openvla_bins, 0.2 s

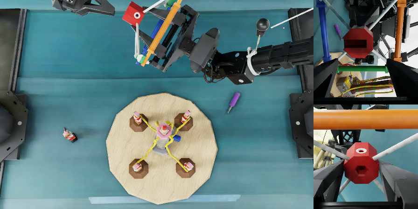R -33 -188 607, -85 -48 -22, 51 -85 -11, 42. L -101 -207 592, 95 24 19, 13 22 -97, 60. Camera 775, 1 -28 -96

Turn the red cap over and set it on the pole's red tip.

128 129 128 127 127 128 116 139 129 133 128 131 129 223
